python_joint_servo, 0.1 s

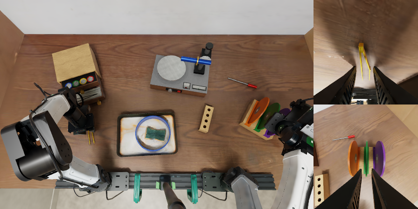R joints -38 58 42 -37 -4 -5, 224 -415 163, 51 -34 -79, -55 -84 1, 22. L joints 23 104 55 -55 -2 9, 209 348 14, -24 -7 -97, 26 -97 0, 37. Camera 64 35 786, 34 0 -94, 0 -100 0
right.servo_j([-0.667, 1.007, 0.737, -0.648, -0.064, -0.079])
right.gripper.move(0.022)
left.servo_j([0.396, 1.814, 0.958, -0.962, -0.029, 0.151])
left.gripper.move(0.037)

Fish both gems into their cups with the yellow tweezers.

right.gripper.move(0.024)
left.gripper.move(0.036)
